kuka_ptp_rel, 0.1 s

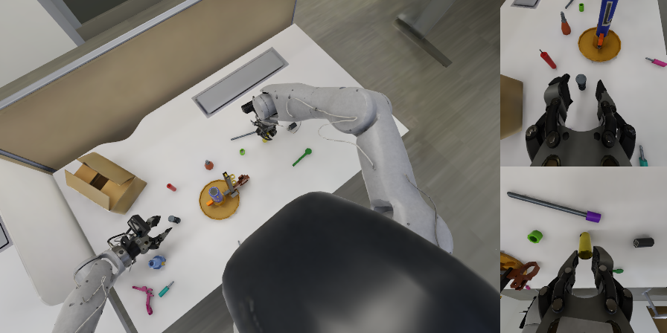R joints 20 -65 -62 -64 57 16 46, 496 -303 68, 1 0 -100, -8 -100 0, 25. L joints 2 -35 38 -72 47 -38 39, 422 227 116, 16 -85 -50, -98 -18 0, 44. Camera 189 17 1007, 24 -18 -95, -61 -79 0

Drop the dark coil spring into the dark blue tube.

R: GRIP(6.6)
L: PTP_REL {A1 0.28, A2 0.13, A3 -0.02, A4 -0.23, A5 -0.79, A6 0.81, A7 -0.62}
L: GRIP(44.5)
